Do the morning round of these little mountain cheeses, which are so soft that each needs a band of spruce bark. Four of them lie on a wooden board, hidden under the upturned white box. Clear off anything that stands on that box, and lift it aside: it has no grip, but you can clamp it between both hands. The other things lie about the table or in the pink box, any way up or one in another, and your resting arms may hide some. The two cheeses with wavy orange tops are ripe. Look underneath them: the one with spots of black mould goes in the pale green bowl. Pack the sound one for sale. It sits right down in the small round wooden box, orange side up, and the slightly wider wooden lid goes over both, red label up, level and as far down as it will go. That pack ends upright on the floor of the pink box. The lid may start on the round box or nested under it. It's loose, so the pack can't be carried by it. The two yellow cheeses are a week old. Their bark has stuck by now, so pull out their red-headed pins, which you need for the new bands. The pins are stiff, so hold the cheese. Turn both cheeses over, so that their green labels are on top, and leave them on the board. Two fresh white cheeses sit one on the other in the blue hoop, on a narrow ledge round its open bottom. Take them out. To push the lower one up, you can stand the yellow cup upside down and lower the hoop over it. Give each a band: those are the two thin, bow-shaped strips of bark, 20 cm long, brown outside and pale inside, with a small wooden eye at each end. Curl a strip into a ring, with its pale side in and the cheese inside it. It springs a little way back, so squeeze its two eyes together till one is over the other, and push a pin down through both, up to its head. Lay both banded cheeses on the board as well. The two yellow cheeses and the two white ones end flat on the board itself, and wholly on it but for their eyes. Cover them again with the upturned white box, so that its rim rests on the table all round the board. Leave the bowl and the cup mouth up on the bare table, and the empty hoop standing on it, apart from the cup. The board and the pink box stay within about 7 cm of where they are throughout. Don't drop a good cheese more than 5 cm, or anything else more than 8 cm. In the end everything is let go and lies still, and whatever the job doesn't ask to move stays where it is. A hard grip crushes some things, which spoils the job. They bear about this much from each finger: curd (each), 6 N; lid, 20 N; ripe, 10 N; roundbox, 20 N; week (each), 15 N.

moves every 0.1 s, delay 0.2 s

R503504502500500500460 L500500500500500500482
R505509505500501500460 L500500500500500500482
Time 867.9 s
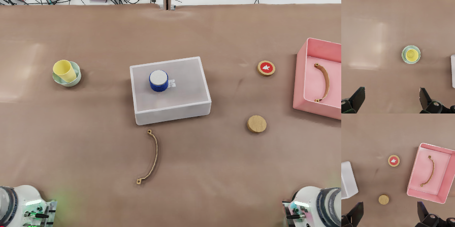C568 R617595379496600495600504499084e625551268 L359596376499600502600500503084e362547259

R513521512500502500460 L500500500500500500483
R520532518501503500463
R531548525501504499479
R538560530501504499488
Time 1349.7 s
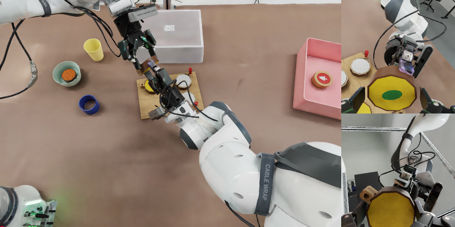C568 R476660359441460570531408475076e551594244 L478662357541563434445459427084e380588313

hold
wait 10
R500500501501500500509
R500500501501500500509
R500500501501500500509
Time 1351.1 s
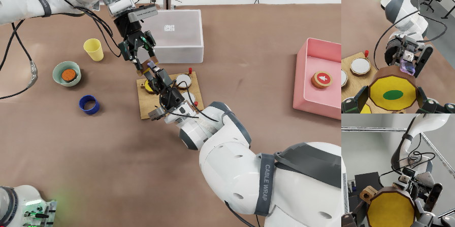C568 R475660358440461570531408475076e551594244 L478663357541563434445458427075e380588313

hold
L501498500
L502498499
L501498499
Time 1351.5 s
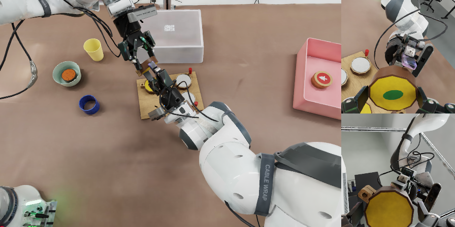C568 R475660358440461570531408475084e551594244 L477663357541562434446458427075e379588313

hold
hold
hold
R502504496
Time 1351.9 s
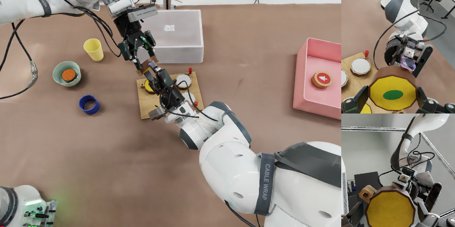C568 R476660359441460570531409474084e551594244 L478663357541562434445459427075e379588313

R505506493
R514512486496502501500
R523516481491504501500
R536517483481509503500
R547513485472512505500
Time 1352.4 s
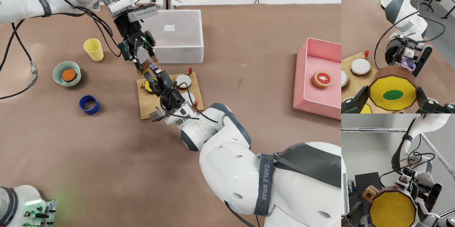C568 R476662357440461570531408475084e552594244 L478663357541562434445459427075e379588313

R556508492464516506500 L497498503
R562504497459518506500 L494496506
R568502502456519507500e570416524 L490498510502497504500
R572503505456519507500e576421531 L487501513504494508500
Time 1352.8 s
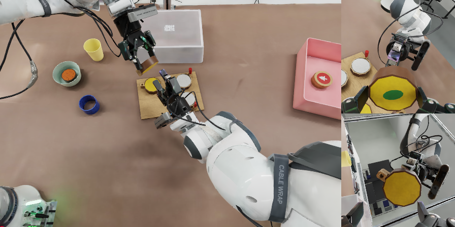C568 R486669355449477583531405492084e556586243 L477662357541563434445459427075e379588313

R574505510456520507500 L490513506507488516500
R572506512456520506500 L494523498511484523500
R566507512457519506500 L498532488514480528500
R562508512458518507500 L499537479516479532500
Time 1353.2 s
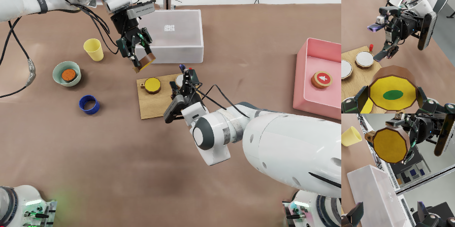C568 R507673360469516594539412528084e575566251 L475664361540569439457456421075e380586311

R560508511459518507500 L499541474517478534500
R557509510459518507500 L496544472517478534500
R549508507463516506500 L495546473517478534500
R539505505467513507500 L494548475517477533500
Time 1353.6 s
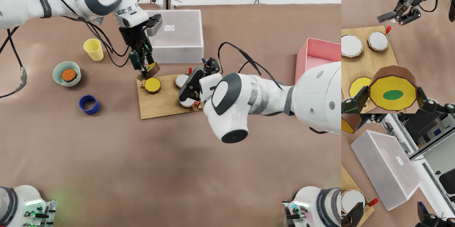C568 R525676365483549586549429550084e589558258 L478674357528585455485457411075e384579305

R531503502472511507500 L495546479517477532500
R526503498475510507500 L495543482517477531500
R525503494478509506500 L495537486516479528500
R524502489480508506500 L497533491515481526500
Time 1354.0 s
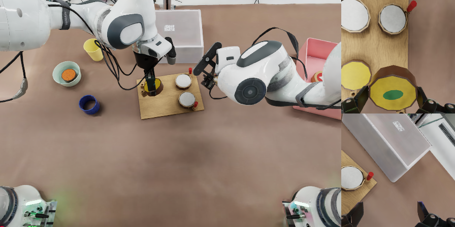C568 R539679369493574567561450562084e596555264 L480689348504596472518472406075e394575298

R524501486480508507500 L498536493512485520500
R524499485480508507500 L499539495509488517500
R527497486479508506500 L499537500507490512500
R529496486478509506500 L498533504506492510500
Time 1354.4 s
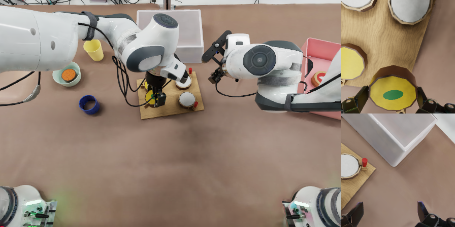C568 R548682369497587550568465565084e600555266 L480699341483597485540493409075e404578293

R530495486478510506500 L498528508504495507500
R531495486477511506500 L498523509503497504500
R527494489480510506500 L498517509502499503500
R521493494483509505500 L498513509
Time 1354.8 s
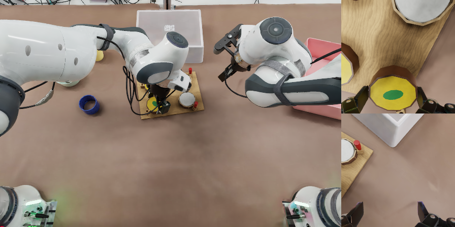C568 R560685365498597526576485563084e606553267 L480710340475596487547500412075e410584294

R511492498488507505500 L498507509
R504493500491505504500 L499504508
R497493501495503504500 L499501507
R494494502498502503500 L499501507
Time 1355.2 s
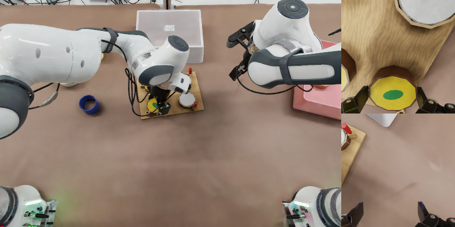C568 R568685363497599510581496559084e609552267 L480713340474596486547500412075e411587295

R492494503499502503500 L498501507
R492495503500502503500 L498501507
R493494504500502503500 L498501507
R493494504500502503500 L498501506
